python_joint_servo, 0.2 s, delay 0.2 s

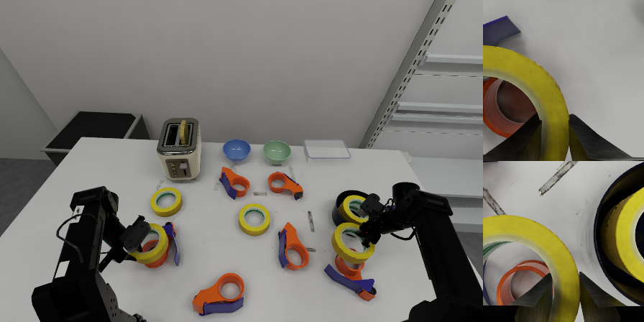R joints -14 91 85 -76 -18 -58, 306 -339 120, 24 26 -93, 71 -70 -2, 22. L joints 23 85 73 -89 12 138, 203 352 100, -11 -27 -96, -93 36 0, 21. Camera -65 38 802, 70 2 -72, 4 -100 2
right.servo_j([-0.247, 1.591, 1.488, -1.322, -0.314, -1.010])
right.gripper.move(0.022)
left.servo_j([0.404, 1.481, 1.279, -1.558, 0.213, 2.412])
left.gripper.move(0.021)

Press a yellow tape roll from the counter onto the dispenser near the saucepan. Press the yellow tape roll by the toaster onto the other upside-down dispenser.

right.servo_j([-0.330, 1.526, 1.406, -1.312, -0.344, -1.071])
right.gripper.move(0.000)
left.servo_j([0.403, 1.475, 1.277, -1.569, 0.209, 2.413])
left.gripper.move(0.000)
